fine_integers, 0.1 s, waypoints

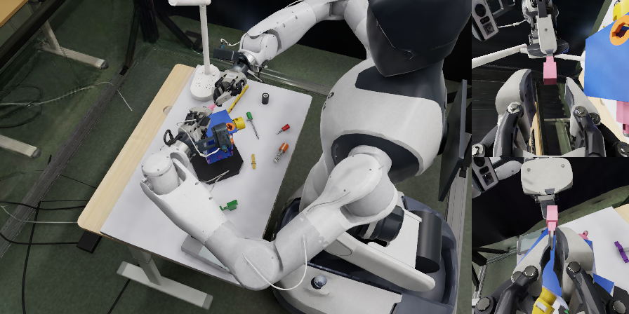R 433 37 332, 18 98 -8, 93 -19 -30, 2. L 443 96 339, -7 -99 -15, -27 16 -95, 31. Camera 110 743 1244, 19 -51 -84, -94 -35 0
43301,3695,33172,-15137,-9141,-10780,222,44327,9578,33873,2382,-22056,18869,3127

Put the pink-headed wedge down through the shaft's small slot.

43299,3666,33157,-15128,-9128,-10813,0,44171,8565,33749,2383,-22129,18831,3022
